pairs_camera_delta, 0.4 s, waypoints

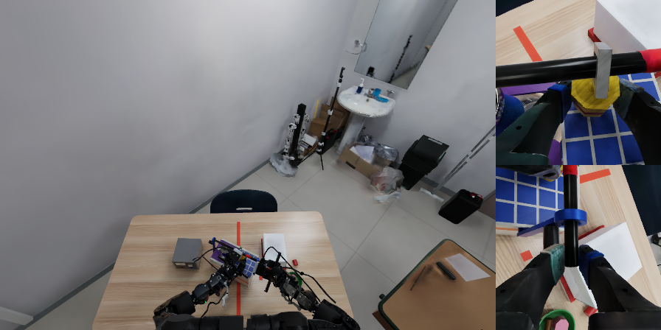R 74 451 995, -41 1 91, 37 -91 18, 11. L -30 444 1057, 47 -17 86, 83 41 -37, 34. Camera 1222, 2 -70 -71

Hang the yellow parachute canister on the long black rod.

R: position x=-9 y=-4 z=+4 rotation rx=-0.5 ry=-0.4 rz=+0.3 grip=-11 | L: rotation rx=+0.1 ry=+0.0 rz=+0.0 grip=-34
